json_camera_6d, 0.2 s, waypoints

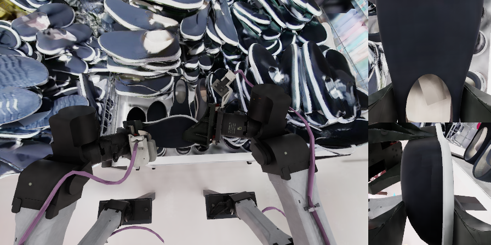R 10 28 417, -94 -12 32, 34 -14 93, 43. L -104 35 458, 76 -18 63, 14 98 12, 56. Camera 764, 3 -35 -94
{"right": {"position": [0.010, 0.028, 0.417], "rotation": [0.066, -0.982, -0.175, 0.339, -0.142, 0.930], "gripper": 0.043}, "left": {"position": [-0.104, 0.035, 0.458], "rotation": [0.639, 0.006, -0.769, 0.135, 0.983, 0.121], "gripper": 0.056}}

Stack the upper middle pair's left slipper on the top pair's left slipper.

{"right": {"position": [0.011, 0.025, 0.417], "rotation": [0.090, -0.981, -0.173, 0.357, -0.131, 0.925], "gripper": 0.027}, "left": {"position": [-0.103, 0.035, 0.458], "rotation": [0.643, 0.004, -0.766, 0.139, 0.983, 0.121], "gripper": 0.042}}
